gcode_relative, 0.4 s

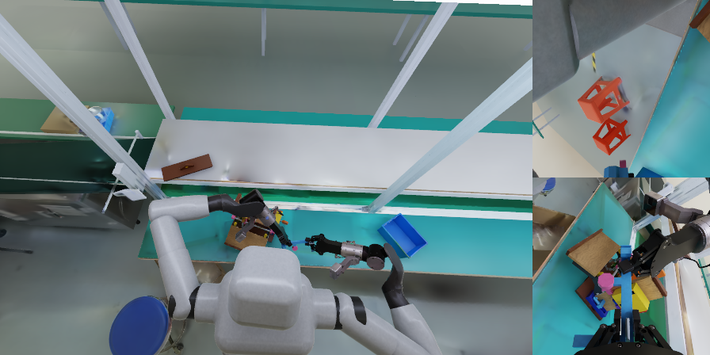R 243 -171 254, 23 90 -37, 63 15 76, 14. L 234 -90 246, -45 -62 -64, 76 10 -64, 6. Camera 12 8 1196, 49 1 -87, 6 -100 2

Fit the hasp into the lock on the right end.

T1 G91 G1 X-0.3 Y0.9 Z0.4 A0.0 B0.0 C0.0 S0.0
T2 G91 G1 X0.1 Y-0.4 Z0.4 A-0.2 B0.1 C0.0 S21.5
